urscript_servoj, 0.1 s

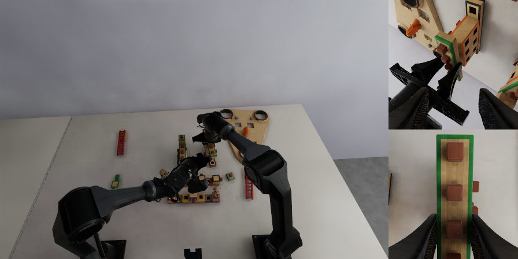R joints 28 122 -98 -8 60 22, 435 -103 112, 26 3 -96, 16 -99 1, 31. L joints -60 102 -58 93 25 25, 315 -48 175, 74 -40 -55, 3 83 -56, 50. Camera -96 -35 887, 62 0 -79, -3 -100 -3
servoj([0.4872, 2.1282, -1.7164, -0.1350, 1.0448, 0.3914]) # right
rq_move(175) # right
servoj([-1.0396, 1.7764, -1.0069, 1.6178, 0.4334, 0.4384]) # left
rq_move(128) # left

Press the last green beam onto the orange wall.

servoj([0.4845, 2.1073, -1.6897, -0.1308, 1.0210, 0.3837]) # right
rq_move(255) # right
rq_move(129) # left
